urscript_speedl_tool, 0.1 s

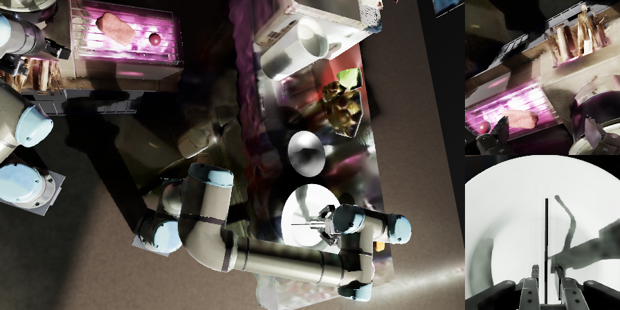R 706 818 -46, -2 100 1, 0 -1 100, 21. L -162 857 454, 16 87 46, -94 0 33, 88. Camera 1276, 41 89 19, 91 -42 0

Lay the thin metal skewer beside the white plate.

speedl(in_tool([-0.001, 0.001, -0.017, 0.00, 0.00, 0.00]), a=5) # right
rq_move(194) # right
speedl(in_tool([0.000, 0.000, 0.000, 0.00, 0.00, 0.00]), a=5) # left
rq_move(0) # left
